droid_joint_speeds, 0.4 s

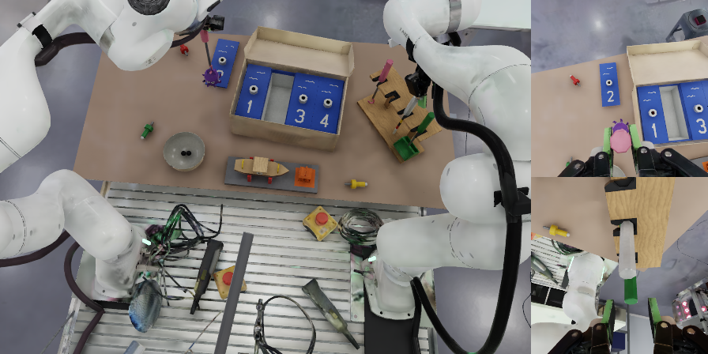R joints 11 -14 -4 -119 -12 79 -23, 364 -416 262, -42 -25 -87, 54 -84 -2, 41. L joints -38 -35 -1 -128 23 122 -38, 421 162 411, 56 -5 -83, -10 -99 -1, 19. Camera -248 -25 1162, 37 1 -93, 8 -100 1

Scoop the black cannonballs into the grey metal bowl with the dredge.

[0.00, 0.00, 0.00, 0.00, 0.00, 0.00, 0.00, 0.51, 0.00, 0.31, -0.19, 0.22, 0.06, 0.00, -0.23, 1.00]
